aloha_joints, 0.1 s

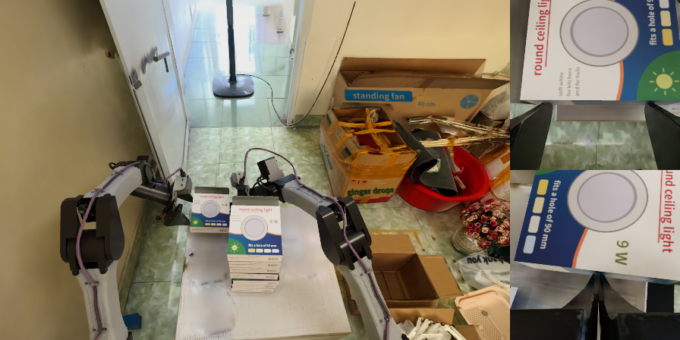R joints 27 146 116 -23 -65 -46, 433 76 56, -20 92 -33, 98 18 -7, 0. L joints 3 128 100 -64 55 91, 428 214 77, 3 -82 -57, -100 -4 1, 87. Camera -60 16 835, 66 -2 -75, -1 -100 2
[0.053, 2.226, 1.744, -1.112, 0.964, 1.592, 0.99, 0.476, 2.542, 2.017, -0.396, -1.143, -0.800, 0.00]

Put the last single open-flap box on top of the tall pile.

[0.071, 2.115, 1.779, -1.177, 1.069, 1.503, 1.00, 0.480, 2.542, 2.233, -0.599, -1.271, -0.848, 0.00]
